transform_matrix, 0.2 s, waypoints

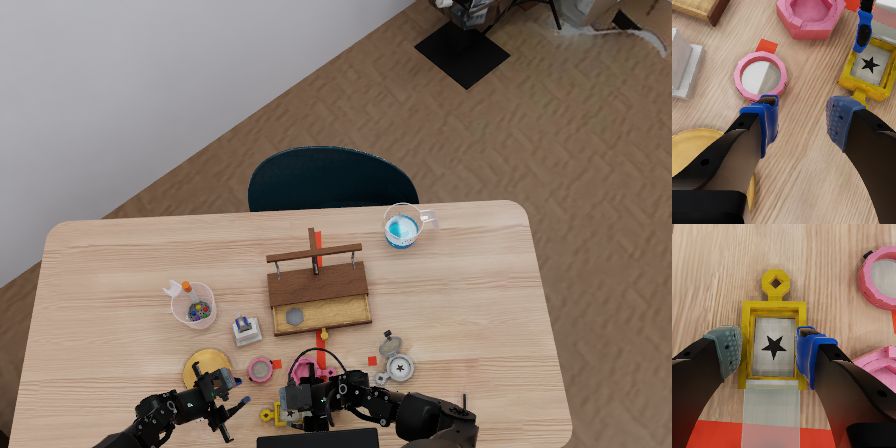R 168 68 35, -4 70 -72, 100 5 -1, 37. L 208 166 72, 34 -70 -64, -90 -43 0, 33. Camera -29 -26 1299, 44 -2 -90, -6 -100 -1
right matrix: -0.026 0.999 -0.042 0.168 0.716 0.048 0.696 0.068 0.698 -0.012 -0.716 0.035; gripper: 0.037
left matrix: 0.271 -0.902 0.335 0.208 -0.575 -0.431 -0.695 0.166 0.772 -0.004 -0.636 0.072; gripper: 0.033

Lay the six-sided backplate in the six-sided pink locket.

right matrix: -0.025 0.999 -0.037 0.168 0.700 0.044 0.713 0.056 0.714 -0.008 -0.700 0.062; gripper: 0.036
left matrix: 0.374 -0.834 0.406 0.227 -0.529 -0.551 -0.645 0.145 0.762 0.027 -0.647 0.072; gripper: 0.034
